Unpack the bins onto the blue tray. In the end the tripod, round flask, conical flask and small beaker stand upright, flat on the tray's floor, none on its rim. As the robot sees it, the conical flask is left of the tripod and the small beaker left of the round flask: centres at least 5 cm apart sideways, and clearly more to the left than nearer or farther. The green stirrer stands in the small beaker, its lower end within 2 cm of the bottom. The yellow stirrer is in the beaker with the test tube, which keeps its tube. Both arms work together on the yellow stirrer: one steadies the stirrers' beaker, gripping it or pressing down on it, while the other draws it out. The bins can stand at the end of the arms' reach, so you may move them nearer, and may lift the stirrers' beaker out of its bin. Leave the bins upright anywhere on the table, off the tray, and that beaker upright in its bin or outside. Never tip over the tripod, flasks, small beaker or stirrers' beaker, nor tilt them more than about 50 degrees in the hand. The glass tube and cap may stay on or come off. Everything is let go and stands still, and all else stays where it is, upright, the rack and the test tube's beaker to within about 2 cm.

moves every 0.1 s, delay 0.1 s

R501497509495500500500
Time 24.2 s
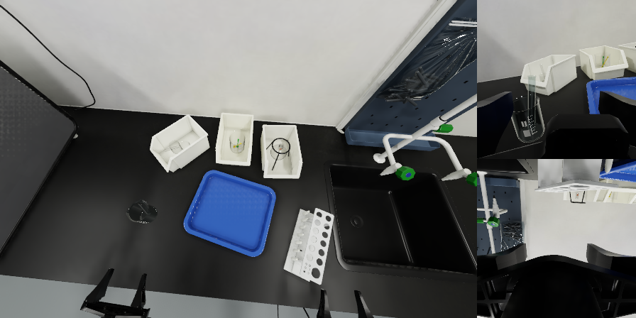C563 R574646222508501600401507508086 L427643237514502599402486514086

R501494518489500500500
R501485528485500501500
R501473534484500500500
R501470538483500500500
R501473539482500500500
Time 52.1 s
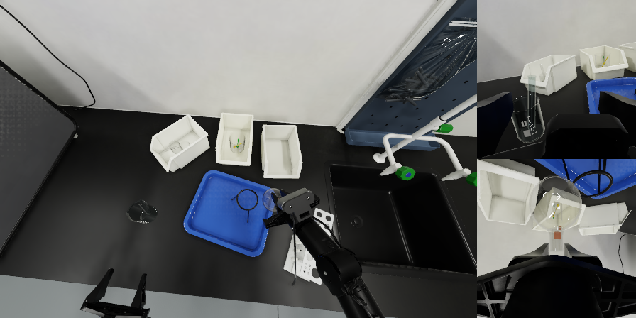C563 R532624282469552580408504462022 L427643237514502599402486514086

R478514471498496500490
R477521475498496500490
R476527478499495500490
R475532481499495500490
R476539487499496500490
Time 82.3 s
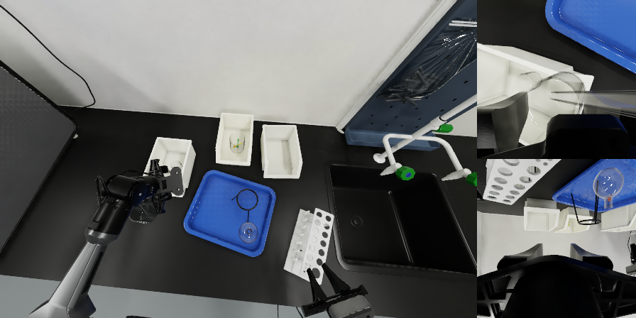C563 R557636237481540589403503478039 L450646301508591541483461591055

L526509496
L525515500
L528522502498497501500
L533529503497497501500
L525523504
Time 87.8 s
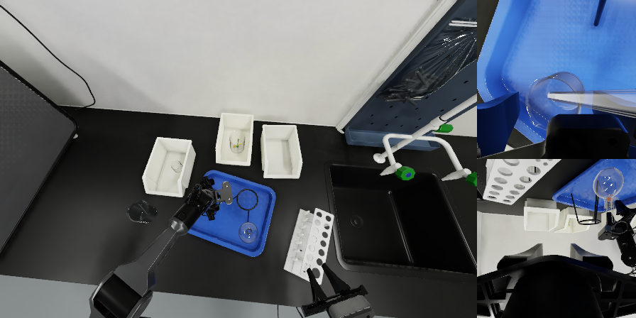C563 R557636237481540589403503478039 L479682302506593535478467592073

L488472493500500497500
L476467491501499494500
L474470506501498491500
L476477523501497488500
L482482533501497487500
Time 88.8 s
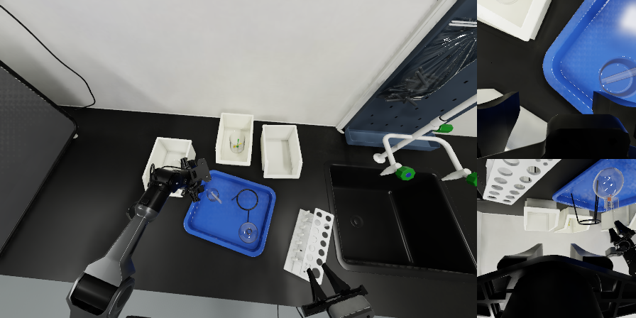C563 R557636237481540589403503478039 L467664317524588540463470588073

L502495519500499492500
L502494518500499492500
L502495515500499493500
L502495512500499494500
L503494511501500494500
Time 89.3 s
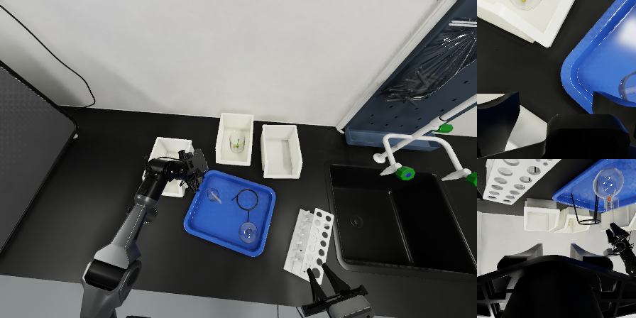C563 R557636237481540589403503478039 L466664324528587540459473587073

L503494510501500494500
L503493510501500494500
L502493510501500494500
L503493507501500495500
L503494504501500495500
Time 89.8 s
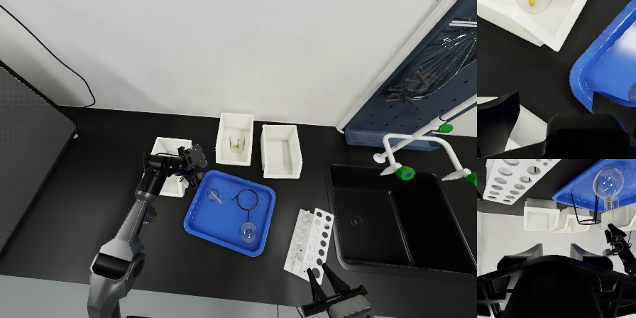C563 R557636237481540589403503478039 L466663328531586541457474587073

L504494502501500496500
L504494502501500496500
L504494502501500496500
L504494502501500496500
L503494502501500497500
L502495502
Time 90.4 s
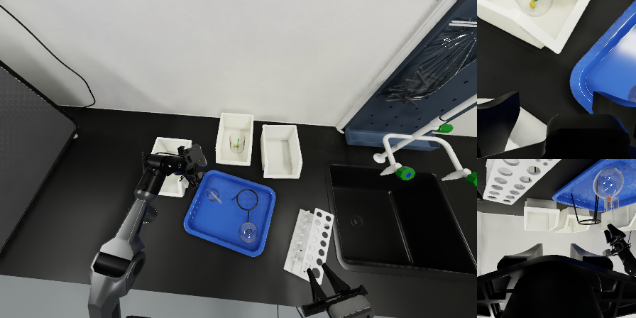C563 R557636237481540589403503478039 L467662328533585541456475586073

L501497501
hold
hold
hold
L487493499
L474486499502500500500
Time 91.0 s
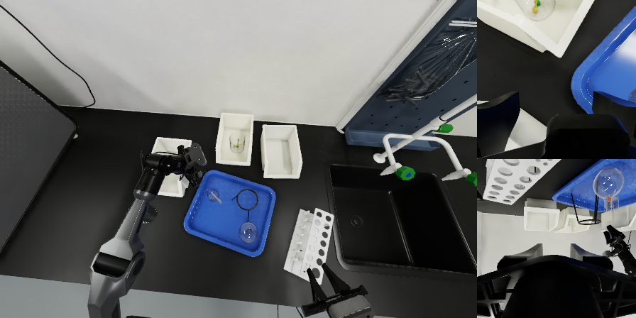C563 R557636237481540589403503478039 L466661328534584542456475586073

L477487499
L473484499
L471484499502499500500
L472487498
L473490498501500500500
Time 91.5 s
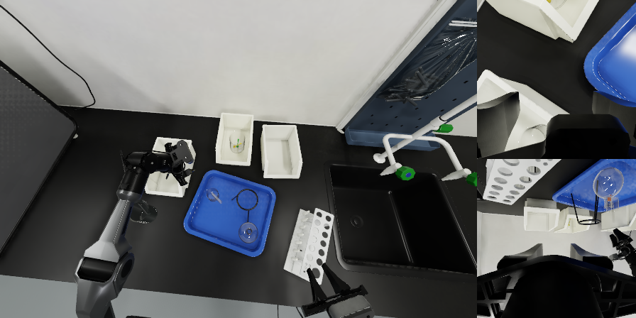C563 R557636237481540589403503478039 L454656329533583544455473585073

L478495498
L482498498
L484500499
L485502499
L486504500
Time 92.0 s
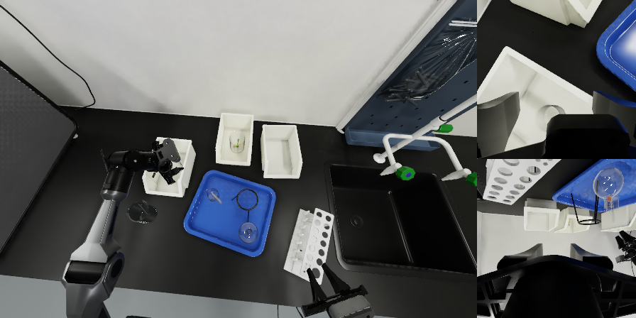C563 R557636237481540589403503478039 L445655329533583545455471585073

L487507500
L489510501
L490514502498501500500
L492517503
L493517504498500501500
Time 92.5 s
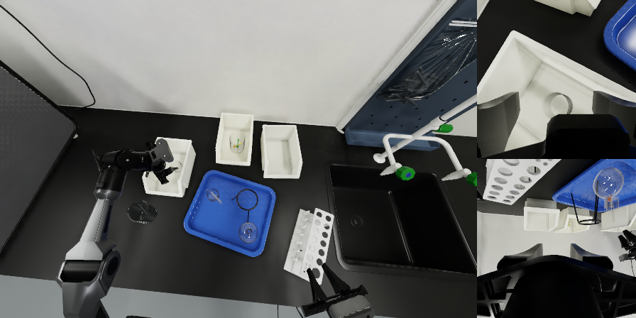C563 R557636237481540589403503478039 L439658330533583544456472585073

L495516505
L495516505498500500500
L495516507
L495516507
L497518506498501500500
